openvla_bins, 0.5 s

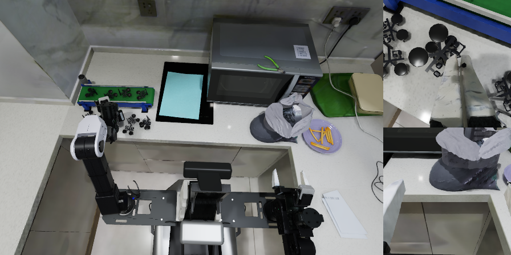R 373 175 792, 7 -87 49, 100 8 1, 101. L -387 -70 1006, -33 -39 86, 93 -29 23, 4. Camera 970, 2 -46 -89

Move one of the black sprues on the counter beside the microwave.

128 128 128 128 128 128 255 135 128 126 129 130 131 0
